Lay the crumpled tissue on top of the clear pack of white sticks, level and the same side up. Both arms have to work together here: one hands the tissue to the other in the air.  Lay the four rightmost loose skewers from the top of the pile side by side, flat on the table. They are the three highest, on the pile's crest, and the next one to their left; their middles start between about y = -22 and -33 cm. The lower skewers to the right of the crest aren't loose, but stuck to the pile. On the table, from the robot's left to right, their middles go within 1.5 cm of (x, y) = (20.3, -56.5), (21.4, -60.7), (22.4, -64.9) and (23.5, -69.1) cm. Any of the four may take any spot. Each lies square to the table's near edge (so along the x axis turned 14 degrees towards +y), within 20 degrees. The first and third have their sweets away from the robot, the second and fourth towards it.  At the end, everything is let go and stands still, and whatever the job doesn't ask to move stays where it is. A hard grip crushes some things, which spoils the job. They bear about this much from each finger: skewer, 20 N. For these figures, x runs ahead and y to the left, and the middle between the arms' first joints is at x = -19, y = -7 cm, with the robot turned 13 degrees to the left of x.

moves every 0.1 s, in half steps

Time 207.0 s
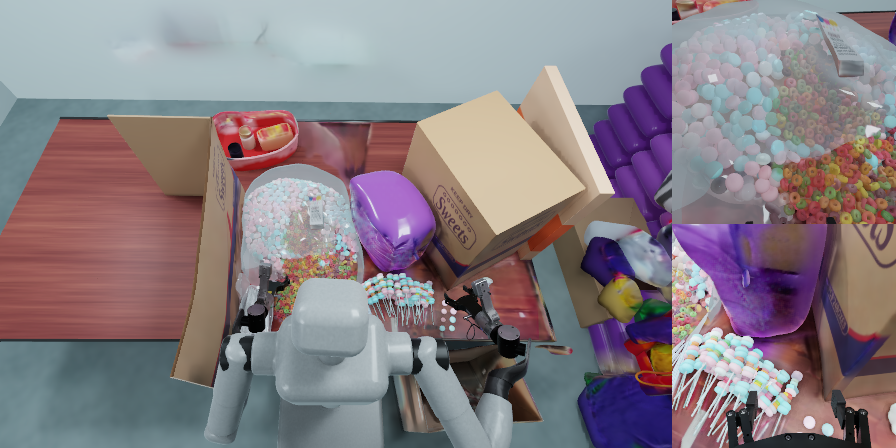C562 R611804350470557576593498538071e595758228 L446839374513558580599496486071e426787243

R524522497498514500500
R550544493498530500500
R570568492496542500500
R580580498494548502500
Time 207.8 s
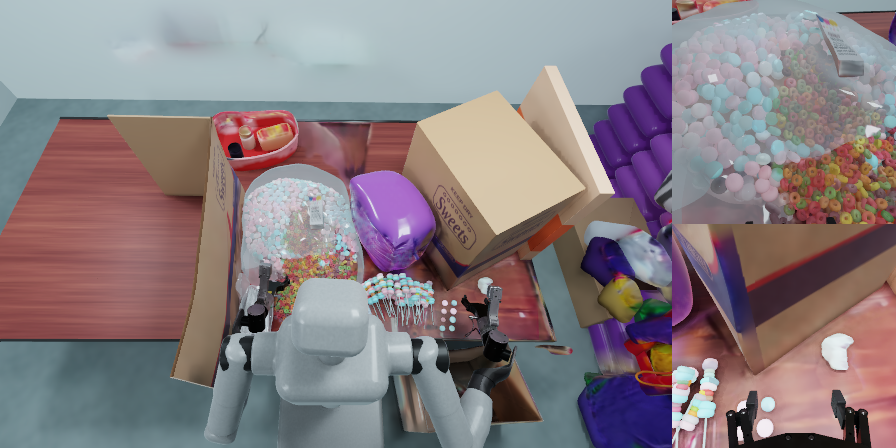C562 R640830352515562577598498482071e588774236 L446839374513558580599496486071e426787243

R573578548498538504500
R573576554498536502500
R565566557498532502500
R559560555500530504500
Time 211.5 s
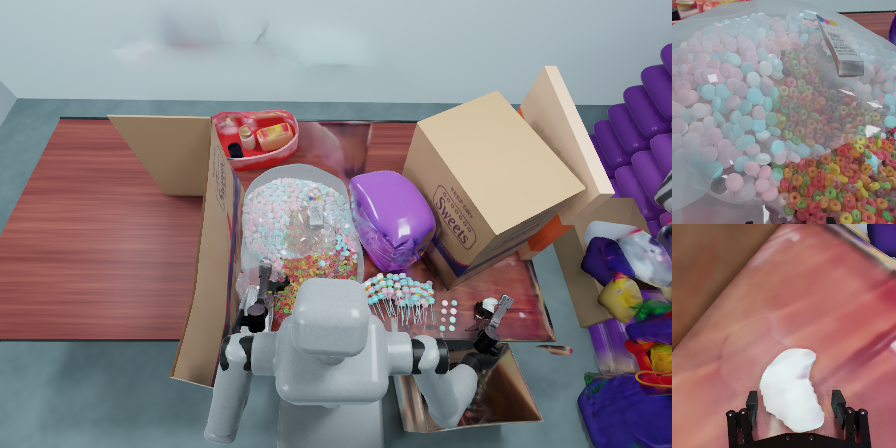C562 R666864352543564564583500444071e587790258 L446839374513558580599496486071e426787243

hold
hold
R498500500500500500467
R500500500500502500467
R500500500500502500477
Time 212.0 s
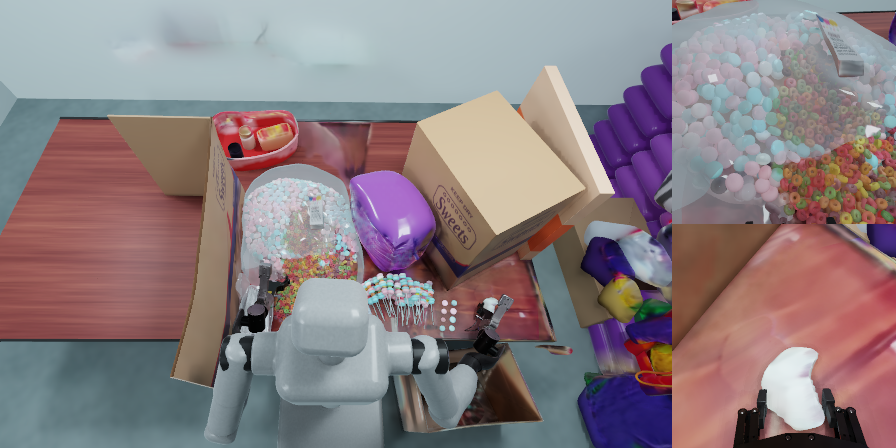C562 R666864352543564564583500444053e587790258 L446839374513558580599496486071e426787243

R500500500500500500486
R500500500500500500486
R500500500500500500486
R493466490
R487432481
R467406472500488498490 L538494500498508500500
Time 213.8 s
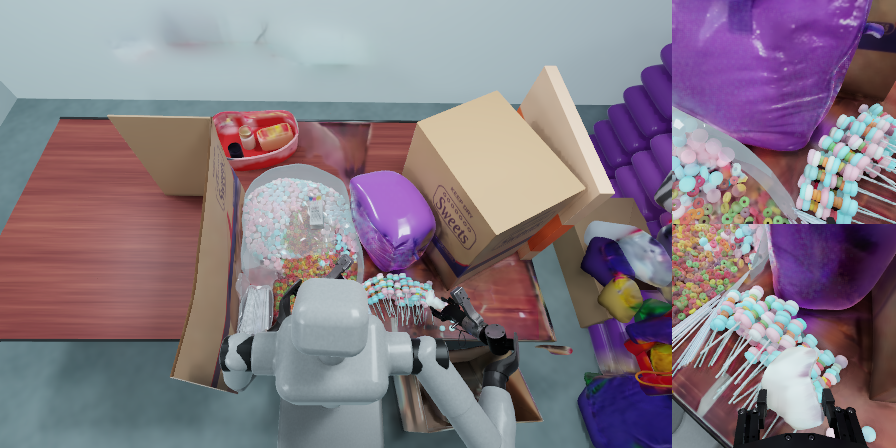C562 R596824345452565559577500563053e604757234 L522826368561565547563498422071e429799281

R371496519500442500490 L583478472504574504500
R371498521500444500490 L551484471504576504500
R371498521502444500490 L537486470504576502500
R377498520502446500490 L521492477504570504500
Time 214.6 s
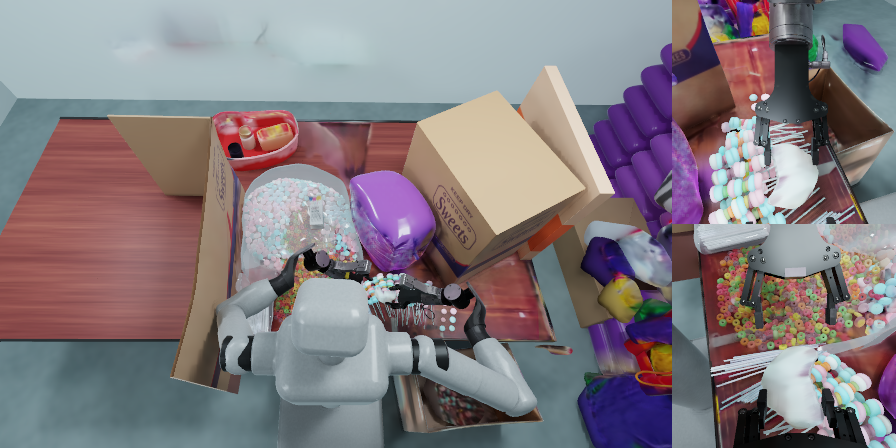C562 R554824351426564519525500597052e622758264 L537821355575564483478500402071e422784321

R490498505 L504498502
hold
hold
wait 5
L520510491
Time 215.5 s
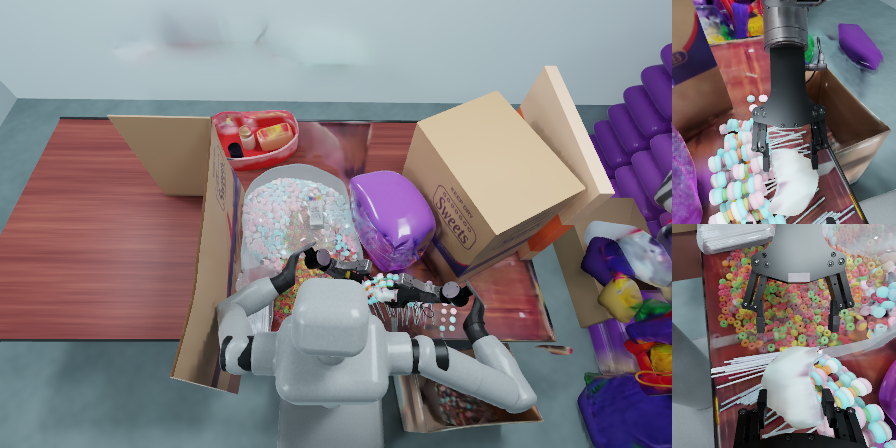C562 R553824351426565518524500597052e622758265 L538821355575564482477500403071e423784322

L541518482
L549518477
L545516480
L533512488
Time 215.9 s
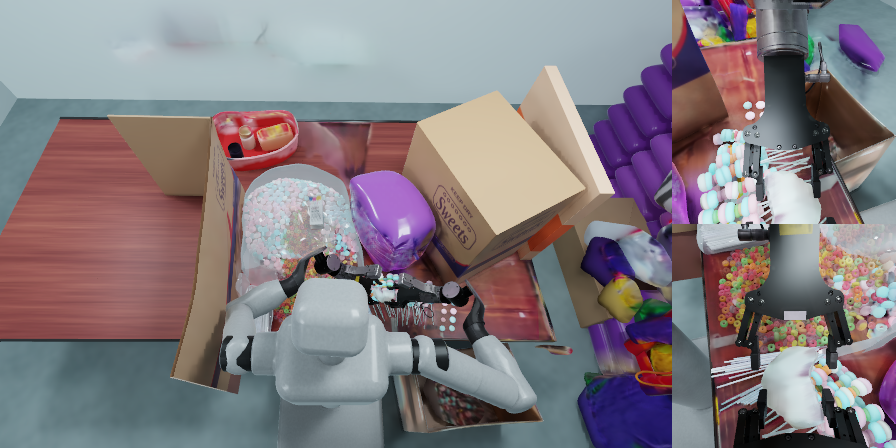C562 R553824351426565518524500597052e622758265 L547824351575564482477500403071e429786322

L524508491
L512504497
L504504500
hold
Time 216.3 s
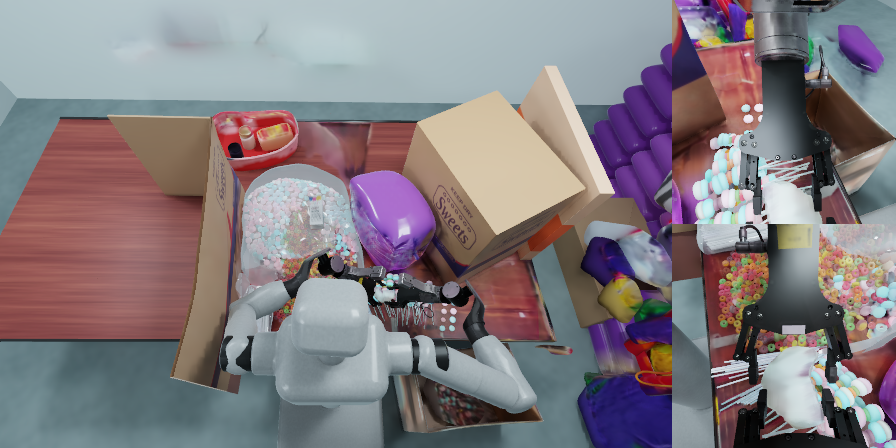C562 R553824351426565518524500597052e622758265 L549825350575564482477500403071e431787323

hold
hold
L500500500500498500469
L500500500500498500469
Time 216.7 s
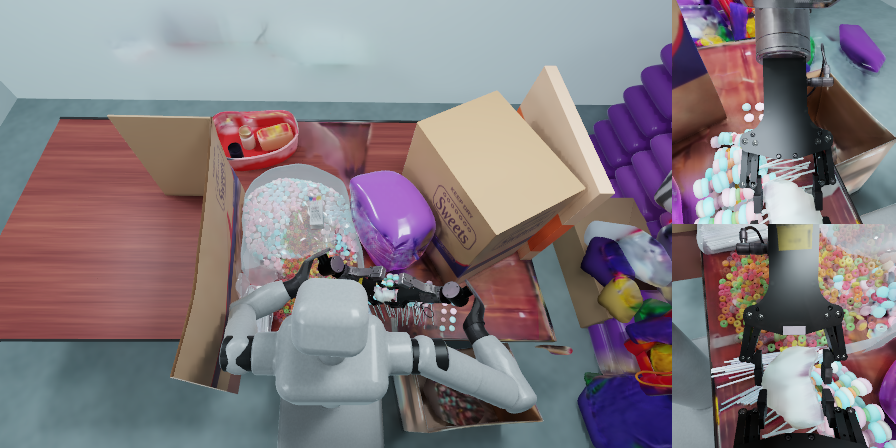C562 R553824351426565518524500597052e622758265 L549825350575564482477500403059e431787322

L500500500500500500479
L500498500502500500483
L500498500500500500483
L500498500500500500483
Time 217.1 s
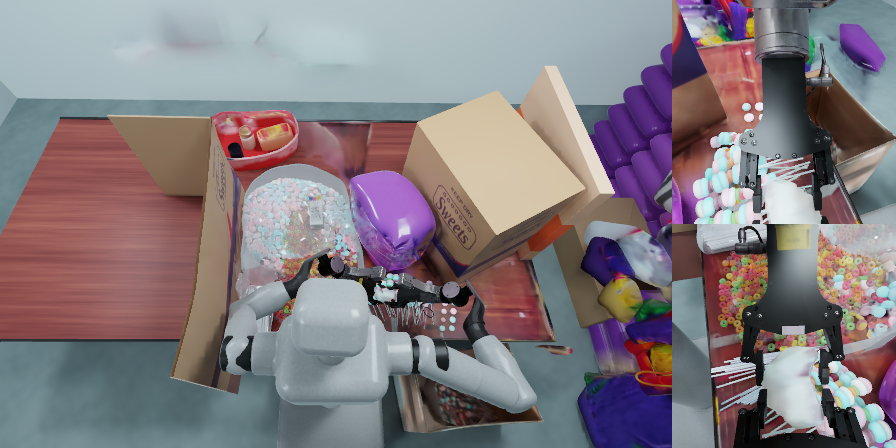C562 R553824351426565518524500597052e622758265 L549825350575564482477500403057e431787322

hold
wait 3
R500500500500500500514
R500500500500500500514
R500500500502500500512
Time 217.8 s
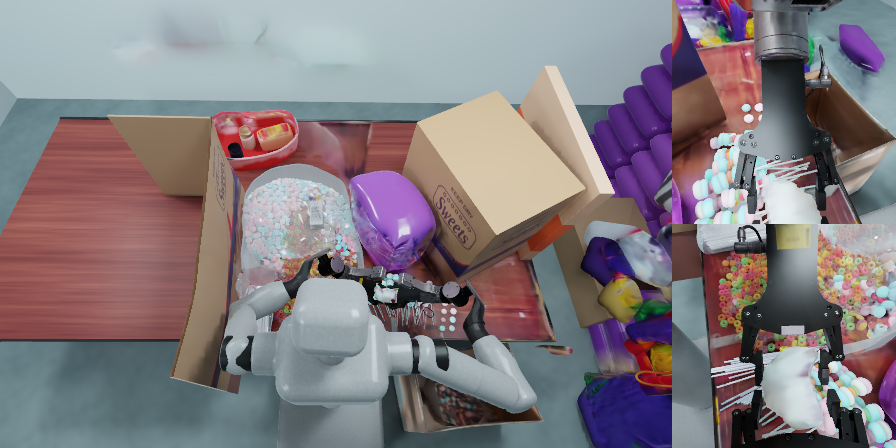C562 R553824351426565518524500597063e622758265 L549825350575564482477500403057e431787322

hold
hold
hold
hold
R528500495497488482500 L481500517500478500490
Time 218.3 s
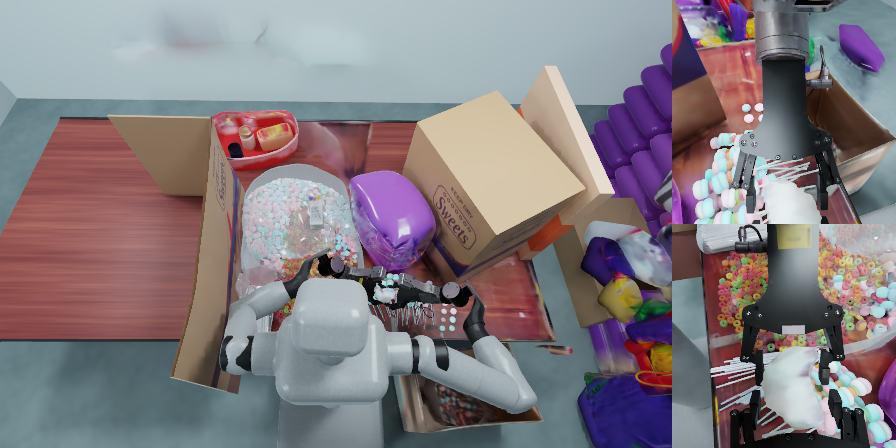C562 R554824351427566517522500597065e623756267 L549824351575564484480500402057e430788320

R555500485492478466500 L462498532500456500490
R571502484496460458500 L440498545500436500490
R571506486502446458500 L432496546500428500490
R558514495506436468500e523434589 L424496536498426500490
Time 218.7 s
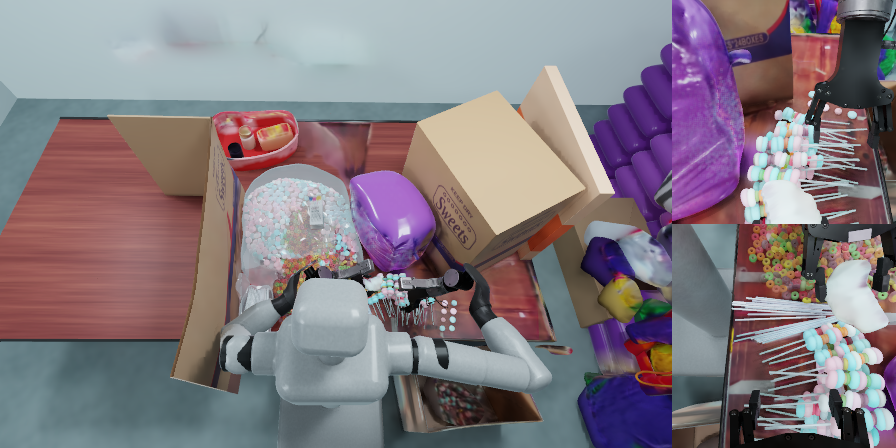C562 R566826347445583496491498600066e628747278 L537824362573565521526502403057e425794303

R542516500509432478500e501500568 L416498532496426498490
R540518506511428483500 L401502527498424496490
R525512517514430491500 L391506524498424496490
R521514515516432493500e497496556 L382514512496432498490
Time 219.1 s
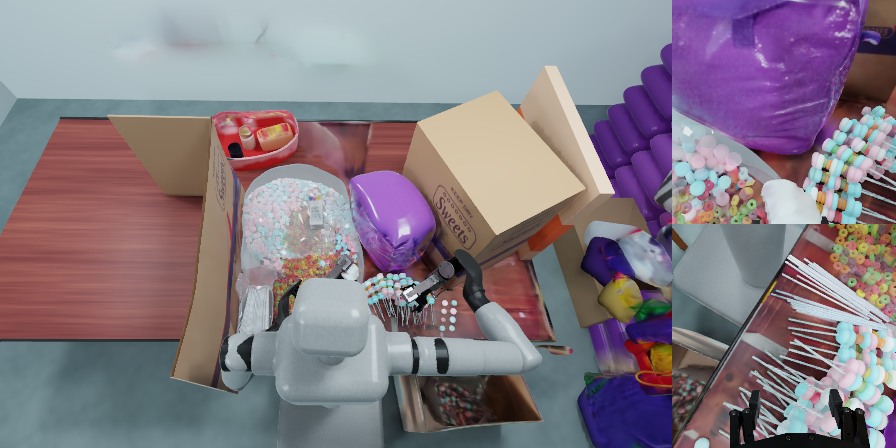C562 R573830346461590478442494581066e627750289 L515824370553564556572502431057e430799275

R531516510516432491500 L378516506496438498490
R534516508516432493500 L374520500496444498490
R532516506516432495500 L374522494498448498490
R528518505516432497500 L371526485498452498490
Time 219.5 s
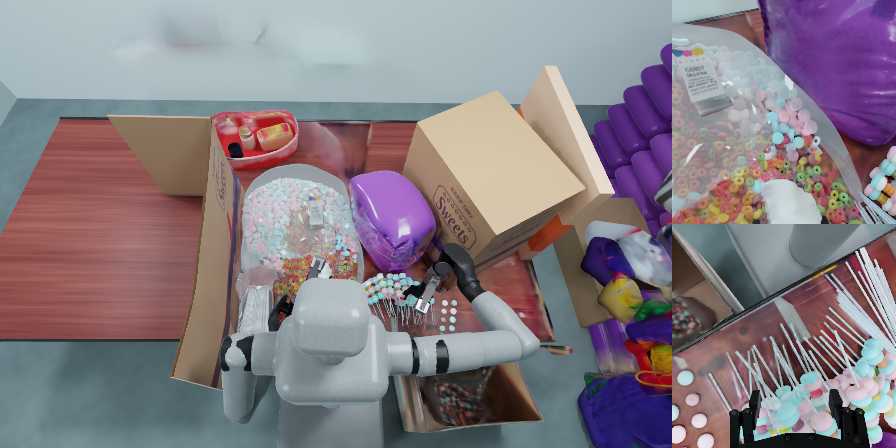C562 R580834347478594474410490542066e627748296 L489827371527564572593501464057e435795254

R526520505514430499500 L375530474498454498490
R524520503512436503500 L374534466498456500490
R522518501512442503500e501490510 L380536458496458500490e504456432
R518514499508456504500e509440528 L381540448496460500490e497452436
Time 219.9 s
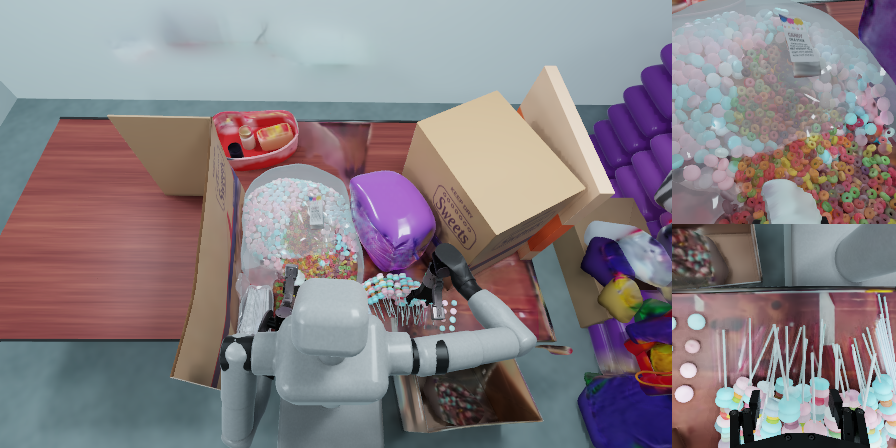C562 R584838347487596475401486498066e626748299 L464833365504564577600500494057e438786238

R516506497506466502500 L385540442498462500490
R518498503504480500500e505438528 L388544432498466500490
R516494503502490498500e503464514 L394546427496466500490
R510496505 L400548427496468502490e490452458
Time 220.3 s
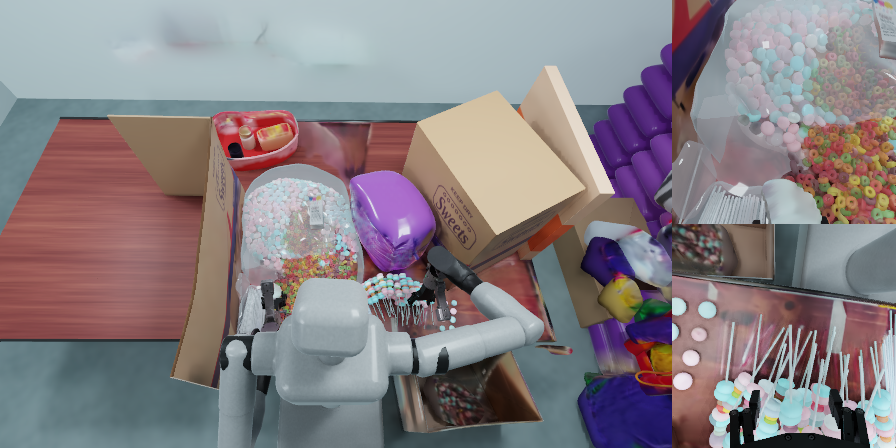C562 R586838347490596476402486485066e627739304 L442840353485563576598499520057e439777228

L406544431496470500490e482458469
L427536444496480502490
L444526457498486502490
L473516475498492500490
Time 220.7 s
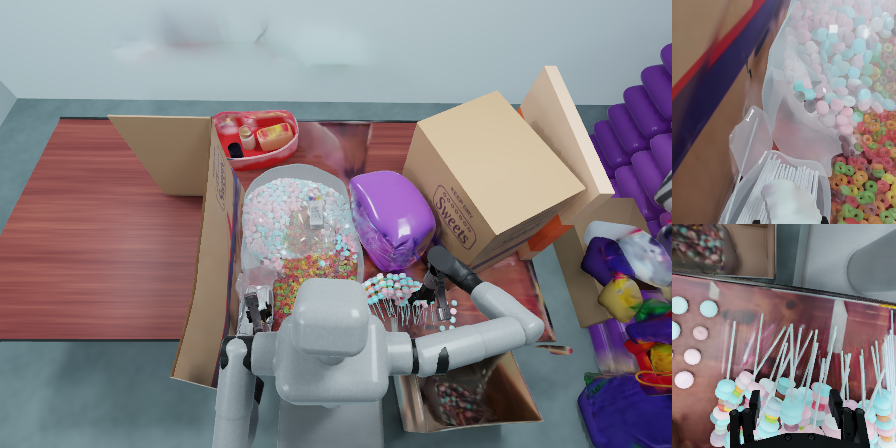C562 R586838347490596476402486485066e627739304 L429845344475564573595500532057e437771223

L491508488e492496498
Le490500501
hold
hold
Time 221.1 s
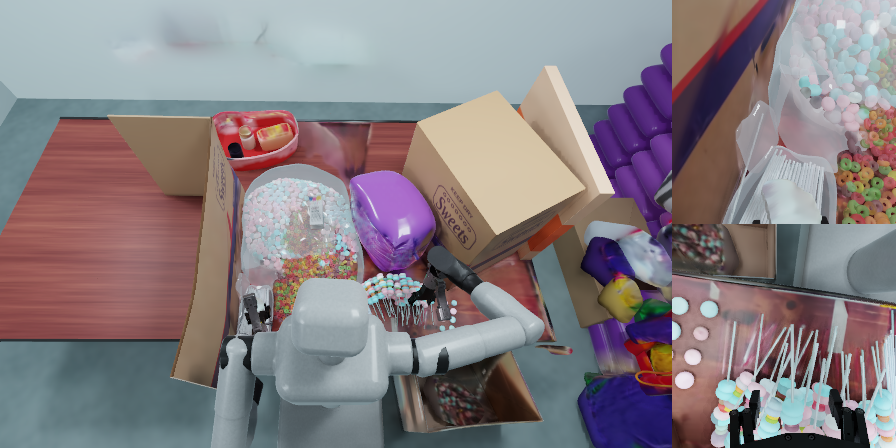C562 R586838347490596476402486485066e627739304 L428846343474564572594500534057e436771223

hold
R498508500500500500460 L496510500
R498516498500500500460 L490522499
R496522496500500500460 L486528497500498500490
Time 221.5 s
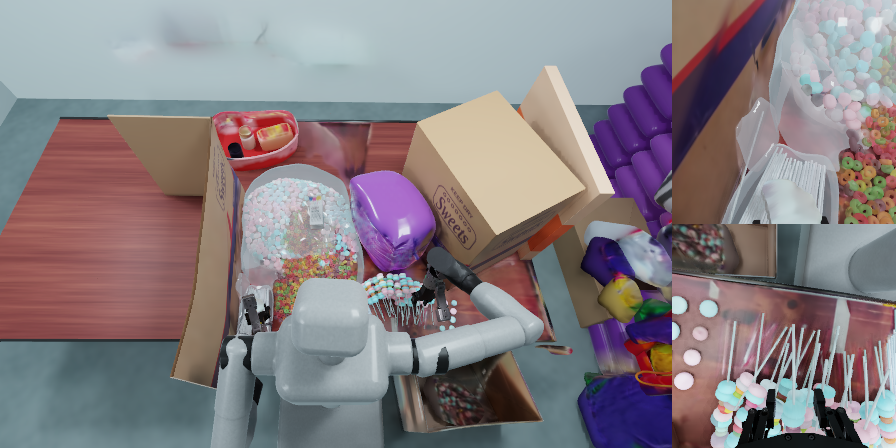C562 R586840347490597476402487485031e627739304 L427849343474564572594500534057e436771224

R496524496500498502475 L484528497
R494522498498498502487 L488530497e481510511
R494522498498500500495 L490530499e479510513
R494522498 L496526498
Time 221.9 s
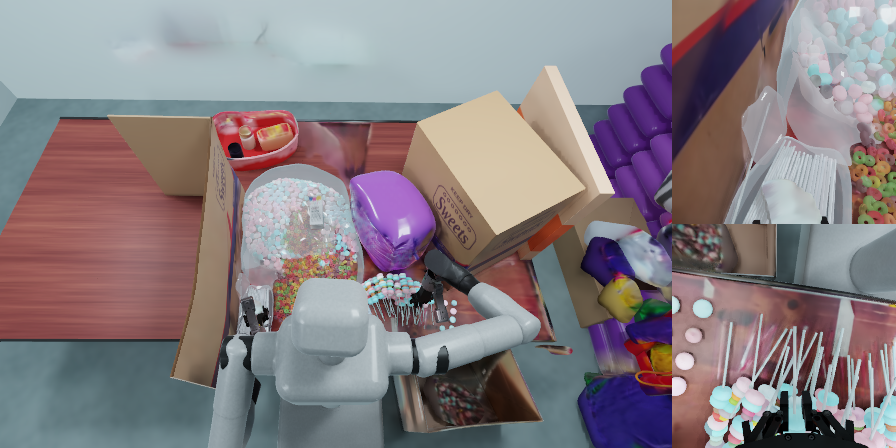C562 R586845347490597476402486485012e626741306 L425854343473564572594500535057e433773225

R496524496e495498514 L500522500
R496522496e495496516 L502514500
R498518502 L500506500
R496510502 L502504498
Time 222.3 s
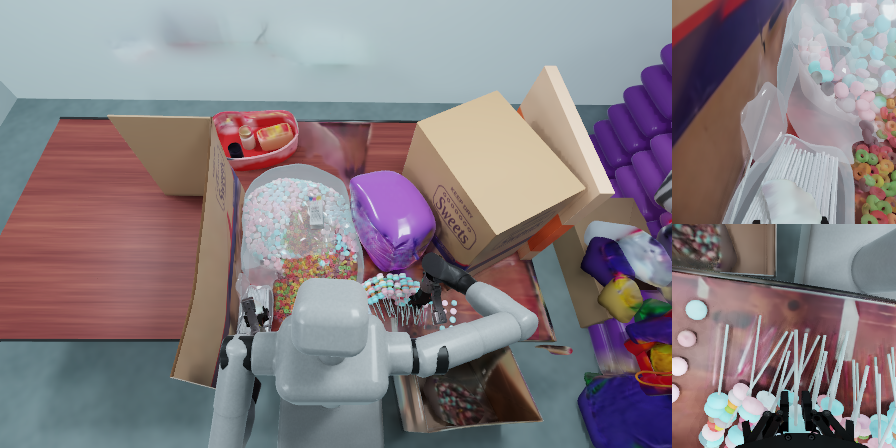C562 R585848347490597476402486485012e625741308 L424856343473564572594500535057e433774226

R498504500 L502504498
L502504496
L502504496
L502504498
L500504498
L500504498
L500504498
L500504498
L500504498
L500504498
L502504498
L502504498
R500500500500500500493 L500504496498498500514
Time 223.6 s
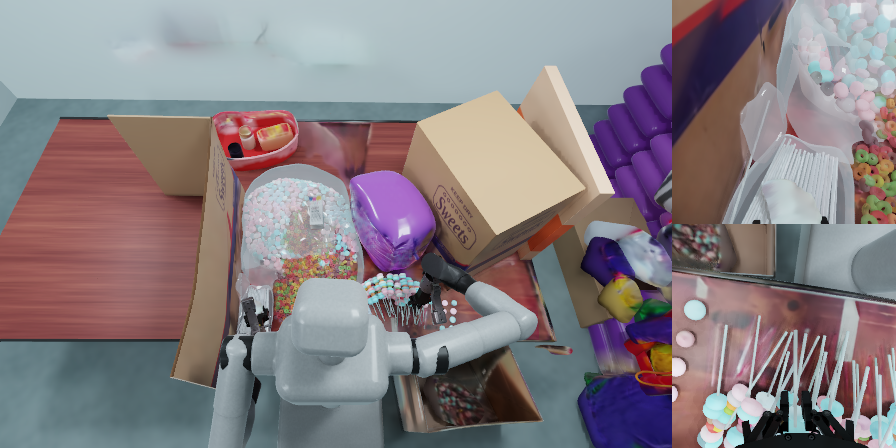C562 R585849347490596476402486485011e625741308 L425856343473564572594500535058e433774226

R500500500500500500493 L500504496498498500514
L500502496498498500512
hold
hold
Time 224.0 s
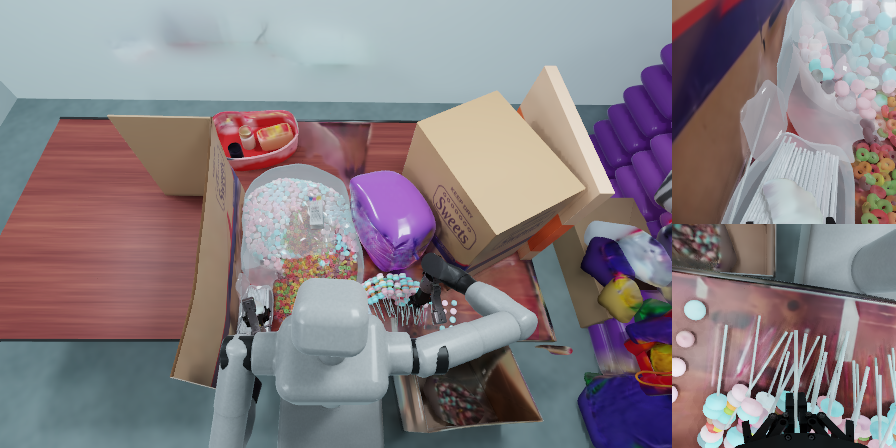C562 R585849347490596476402486485003e625741308 L425856343473564572594500535070e434774226

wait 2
R500480500 L504478494
R498458500 L507454488
R500444504 L519438487498504498500
R500440506 L529438484494506496500
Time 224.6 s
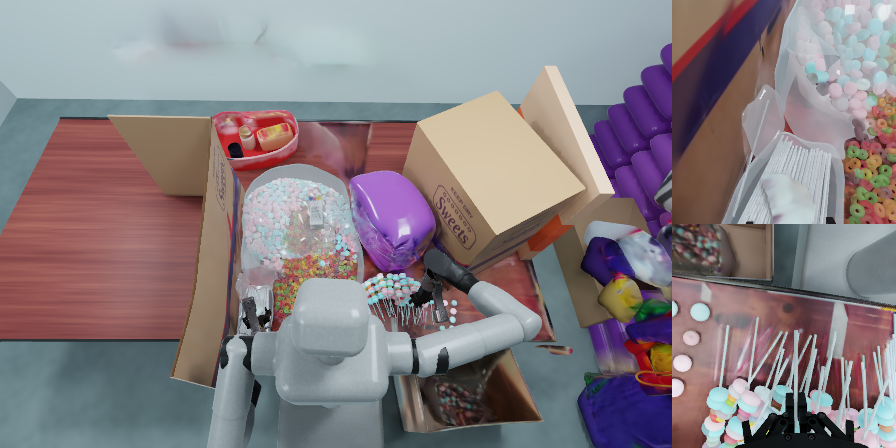C562 R585843346490596475402486485003e626739306 L427850340474566570594501535070e434770223

R502462504 L533444484492508496500
R502486504 L533452486492508496500
L520470495496506498500
L506484504
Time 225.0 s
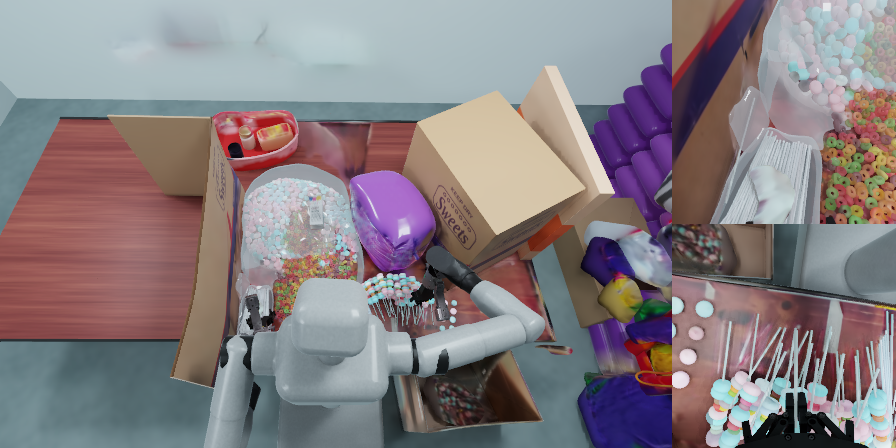C562 R585838347490596476402486485003e627737305 L433842336479572566595500530070e433764220

L500492506
L498494506
L498494506
L498494504
L498496504
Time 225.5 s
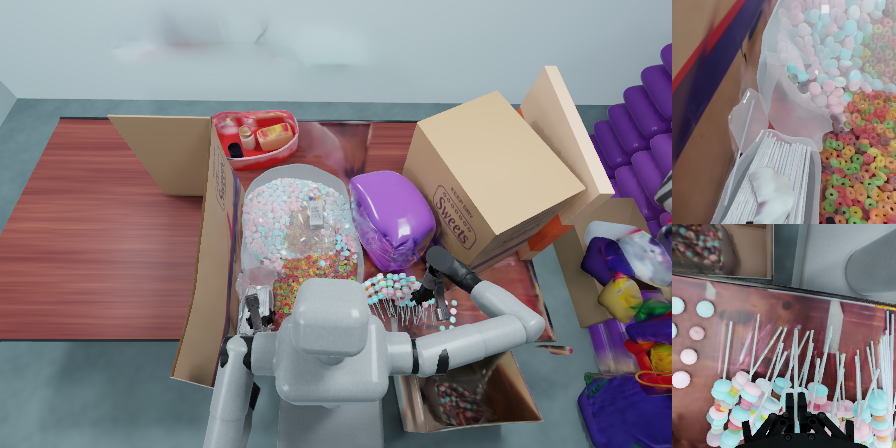C562 R585838347490596476402486485003e627737305 L433842336479571567595500530070e433764220

hold
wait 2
R512504493500522498500
R523510489500546496500
R539514484498568494500
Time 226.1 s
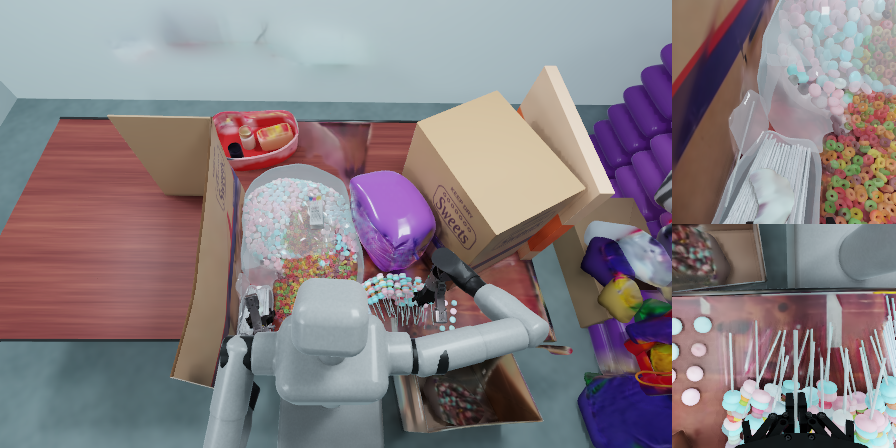C562 R587838346487597477401487501003e628736302 L432842337479571567595500530070e432764220

R545516480498580492500
R553518475496584492500
R549518473494584494500
R551518475492584494500
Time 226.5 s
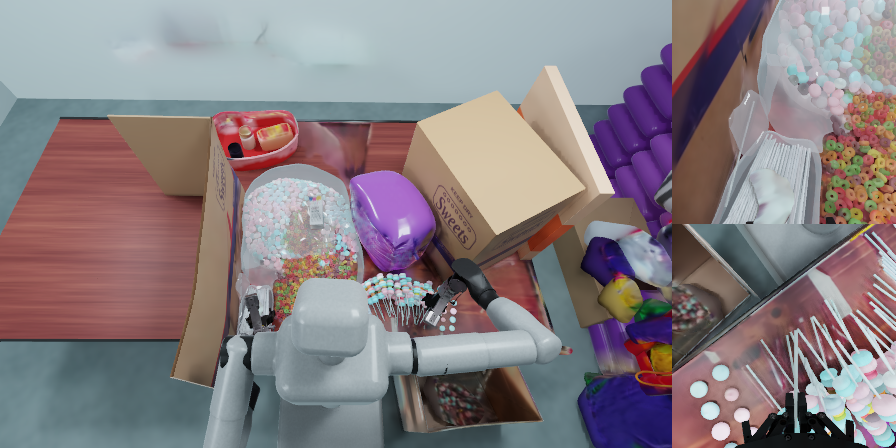C562 R596842342478597486423492564003e630731291 L432842337479571567595500530070e432764220

R551518475492584494500
R555518477492586494500
R557518481492586496500
R563516485490584497500
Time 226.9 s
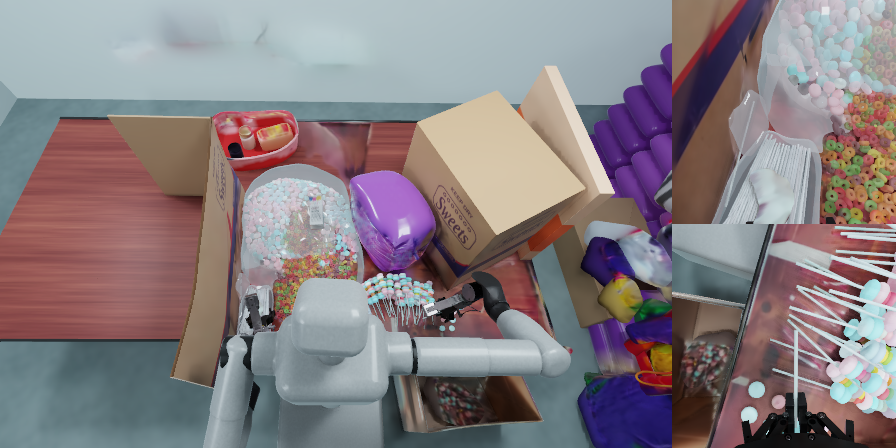C562 R606845339474596495475498597003e631728284 L432842337479571567595500530070e432764220

R567516489490584497500
R574516494490584499500
R578516496488584499500
R584514502488584501500
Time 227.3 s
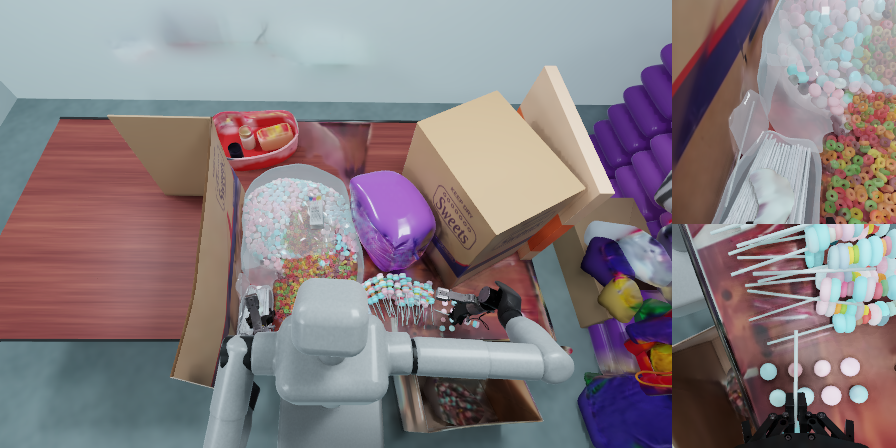C562 R619847339473596504537506593003e631726281 L432842337479571567595500530070e432764220

R584512506488582503500
R592512507488582503500
R591512509488582505500
R593516513490584507500
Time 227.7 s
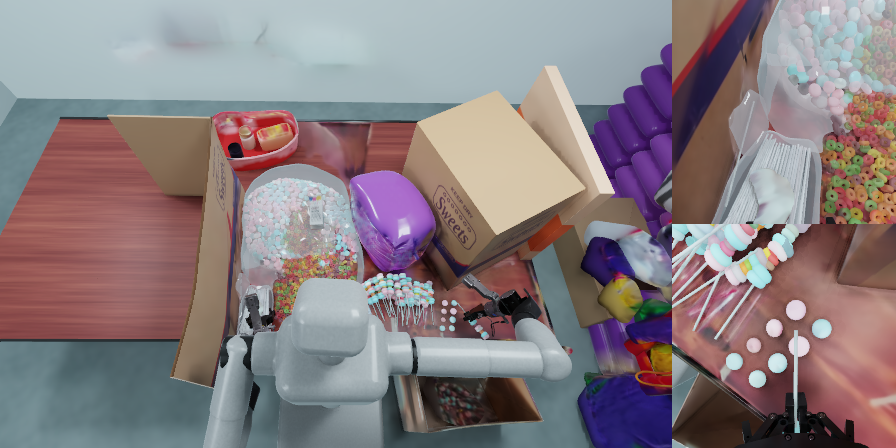C562 R636849342473595514583516554003e631728284 L432842337479571567595500530070e432764220

R593518517492584506500
R586536536492570504500
R577552556494556502500
R551558557496534500500e483584557
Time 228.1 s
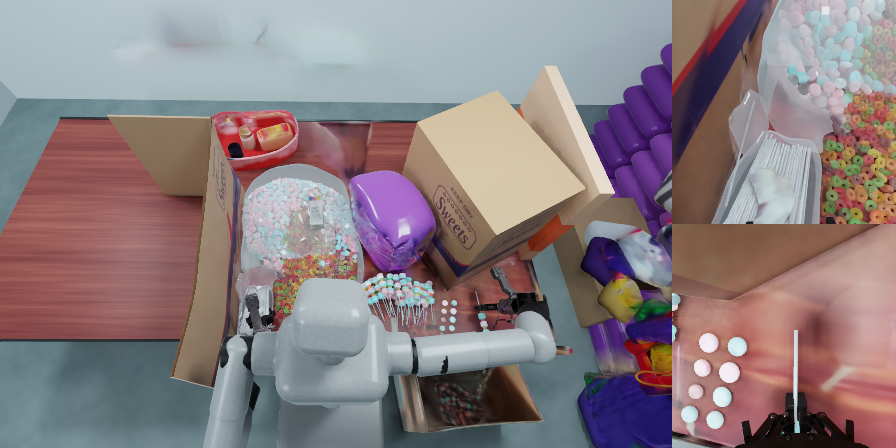C562 R652856351477595522597521510003e629736294 L432842337479571567595500530070e432764220

R536558542494520498500e476588543
R519556523496514500500e478574531
R504550504498506500500
R502524498
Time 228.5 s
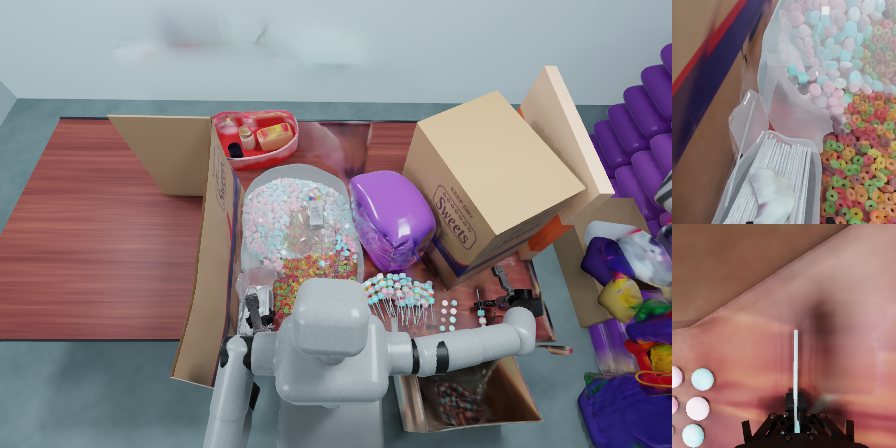C562 R656865355479595522598521502003e626748300 L432842337479571567595500530070e432764220

R500508500
hold
hold
R500502502500502500509
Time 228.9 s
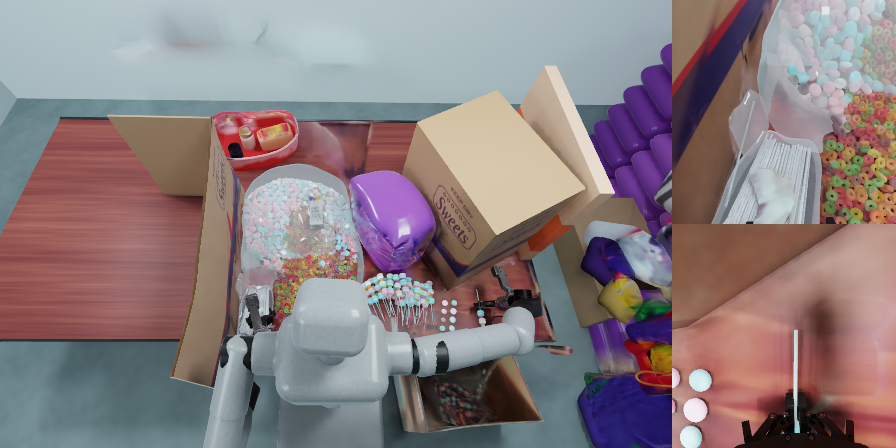C562 R655865355479595522598521502004e626749300 L432842337479571567595500530070e432764220

R500502502500502500509
R502502500500500500507
hold
hold
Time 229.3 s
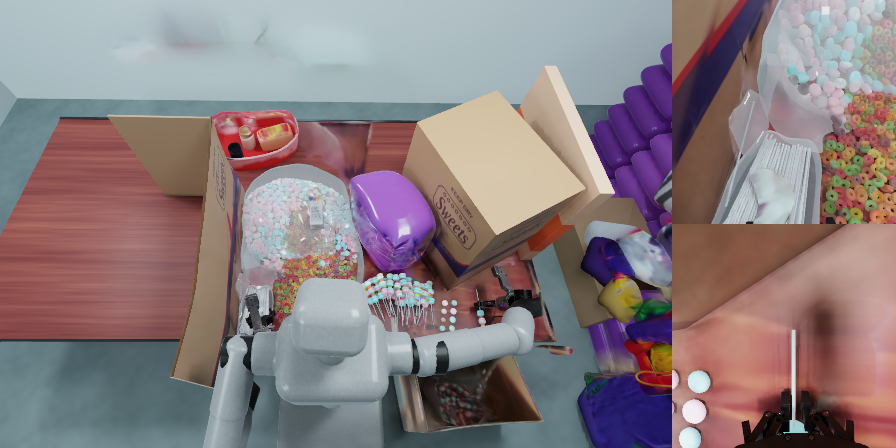C562 R656865356480595522598521502011e626748300 L432842337479571567595500530070e432764220

hold
hold
R503468490500498500500
R511436479500494500500
R504414456502466494500
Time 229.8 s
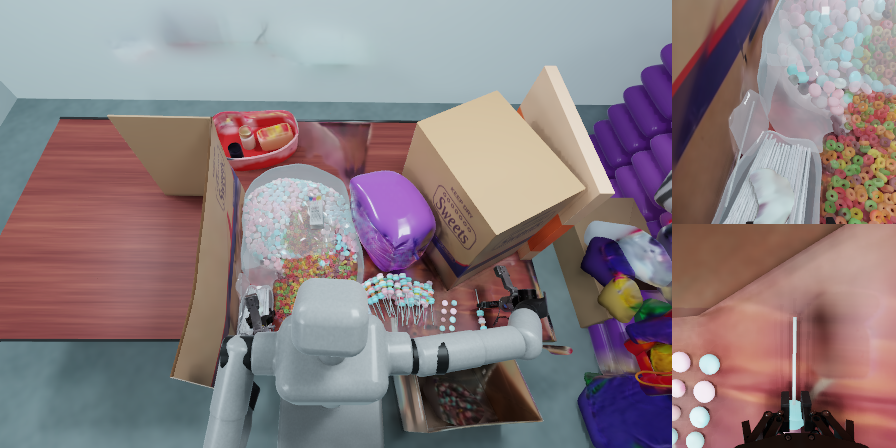C562 R656858352479596520598520508011e628742296 L432842337479571567595500530070e432764220

R485414439504438492500
R455434440504422492500
R439454451505418490500
R414466468510416491500
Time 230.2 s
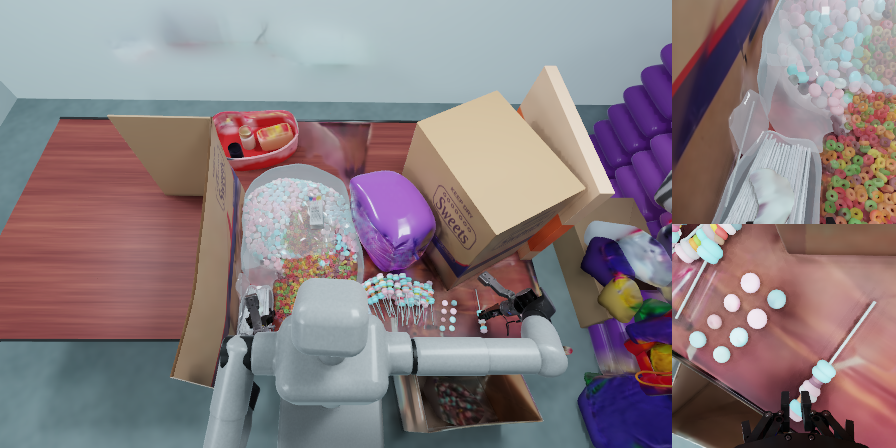C562 R647846341478597510579511561011e631728285 L432842337479571567595500530070e432764220

R409470479512418491500
R399472489514418493500
R396474493516418495500
R396478497518416499500e496468494
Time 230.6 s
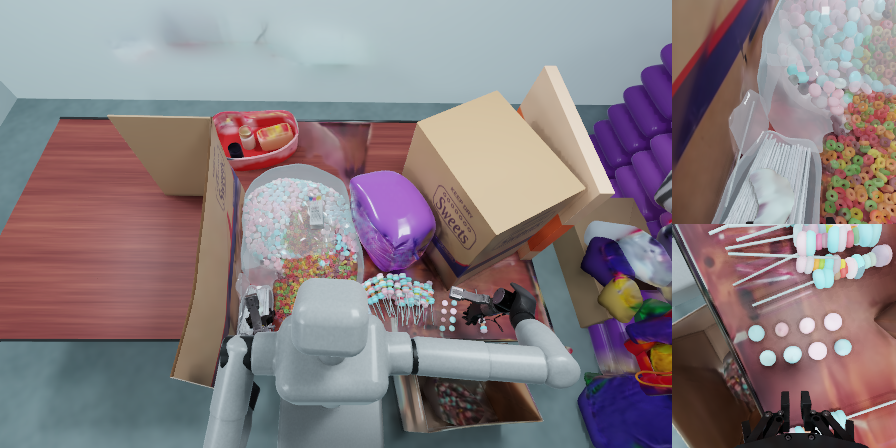C562 R627841339478597507529499596011e630721279 L432842337479571567595500530070e432764220

R396482499516416501500e498476504
R404490495510416499500
R406492505510416501500
R409496517510416503500
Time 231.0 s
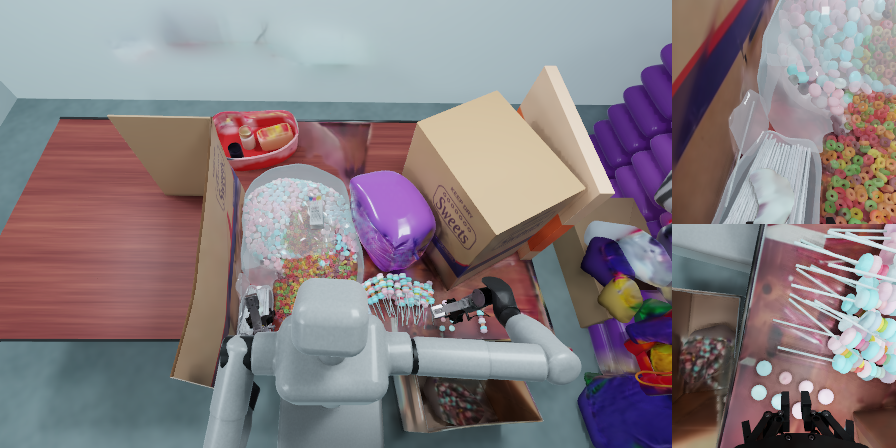C562 R609839339476597501468491594011e630721281 L432842337479571567595500530070e432764220

R411498525508416504500
R418500532508416504500
R422504538508414506500
R424506540506416504500
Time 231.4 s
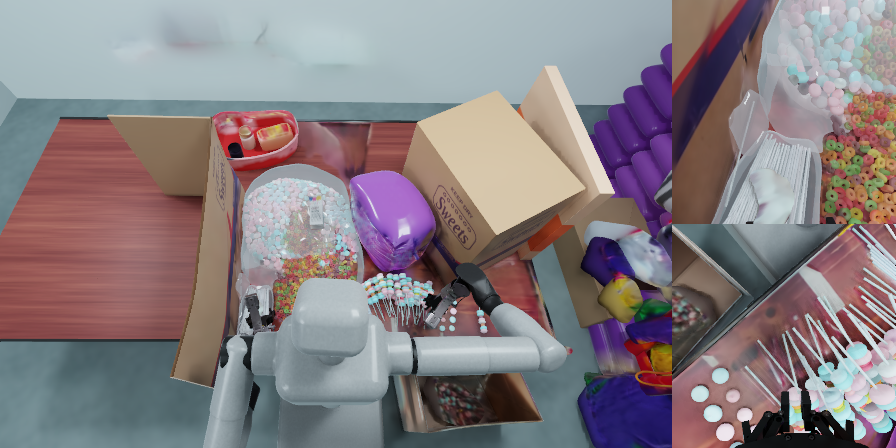C562 R593840343477597490419487557011e630732289 L432842337479571567595500530070e432764220

R426506544506416504500
R432504542504424506500
R440504537504434504500e477572549
R455502528504450504500e478556535
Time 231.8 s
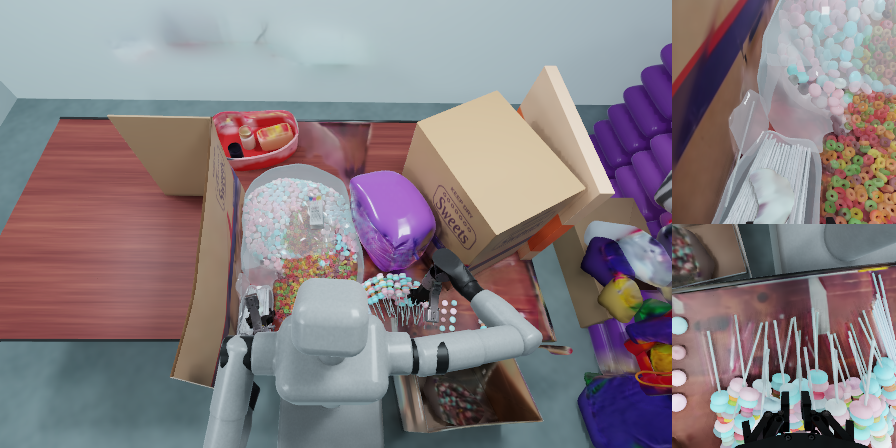C562 R581841350483597482402484507011e627745299 L432842337479571567595500530070e432764220

R461504518502464504500
R482502509500482502500
R492500506
hold
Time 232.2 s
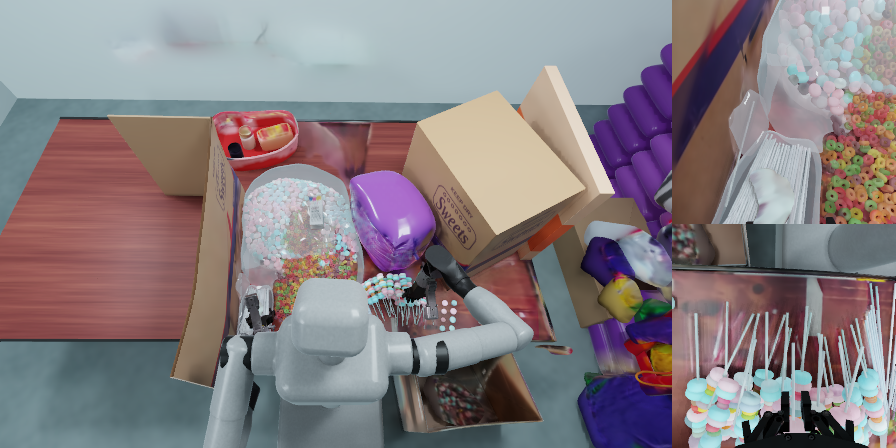C562 R578842351484597480402482496011e625750302 L432842337479571567595500530070e432764220

hold
hold
R496512502
R494526502502498500500
R492534498
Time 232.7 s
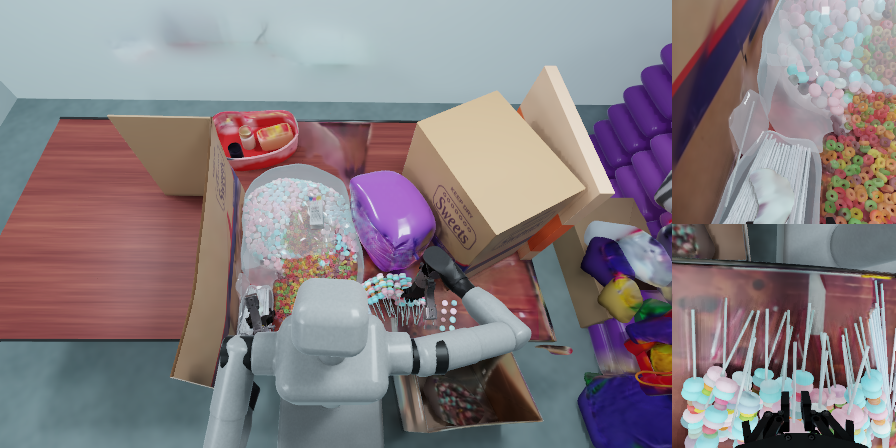C562 R577845352484597481402483494011e624751303 L432842337479571567595500530070e432764220

R492532496
R494526496
R496520496
R498510498e499494510
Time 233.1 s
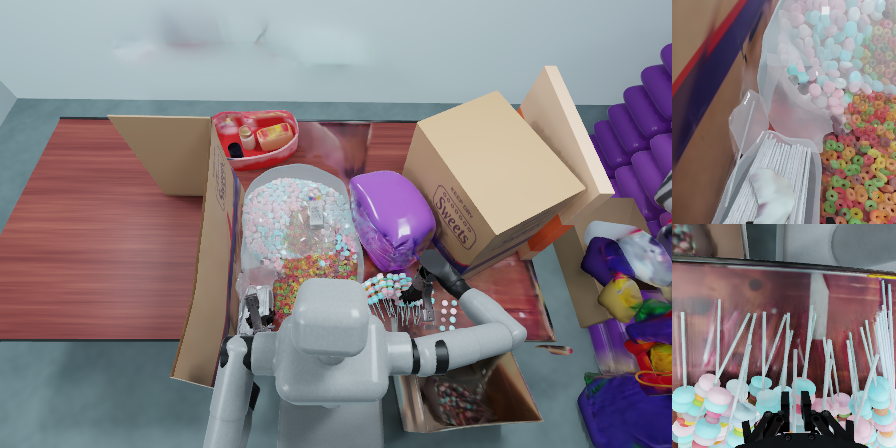C562 R576849352483597481402482494011e623754303 L432842337479571567595500530070e432764220

R500504500e501490510
R506500502
R504500500
hold
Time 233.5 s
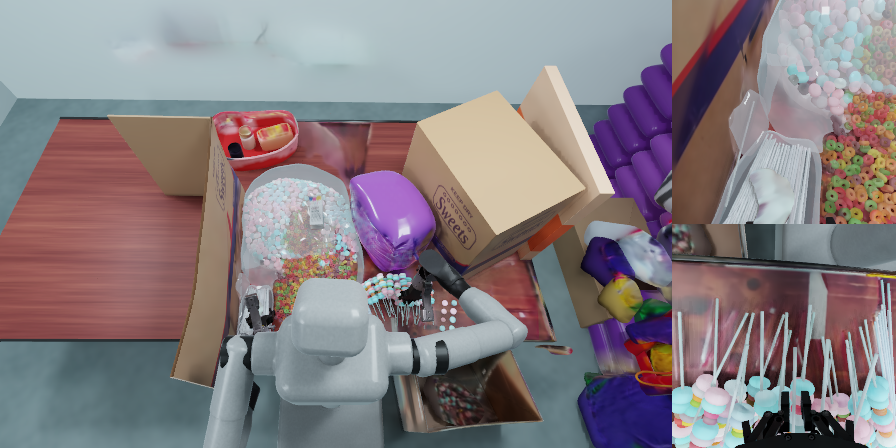C562 R576850352484597481402482494011e623753304 L432842337479571567595500530070e432764220

hold
hold
hold
hold
R500500500500500500494
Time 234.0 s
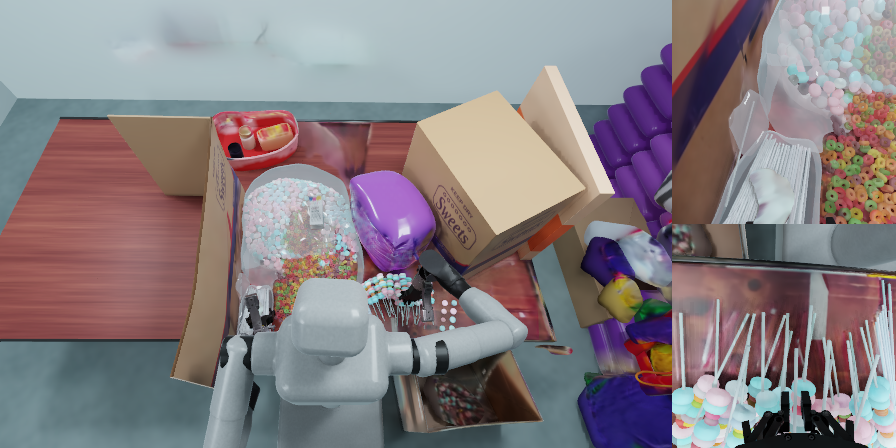C562 R576850352484597481402482495010e623753304 L432842337479571567595500530070e432764220

R500500500500500500494
hold
hold
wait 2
R500480500
